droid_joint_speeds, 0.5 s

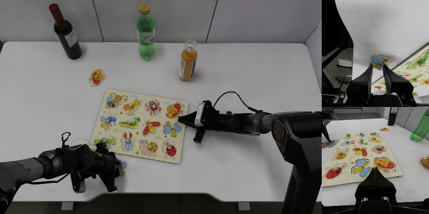R joints 8 130 -53 -78 -54 20, 362 -78 17, 24 85 -46, 96 -27 0, 0. L joints -35 93 -29 -42 17 -103, 193 126 21, 11 -32 -94, 94 34 -1, 27. Camera 9 -3 847, 44 0 -90, 1 -100 1

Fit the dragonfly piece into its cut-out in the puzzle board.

[0.00, 0.00, -0.01, -0.02, 0.00, 0.01, 1.00, 0.00, 0.01, 0.00, -0.05, -0.01, 0.05, 0.73]
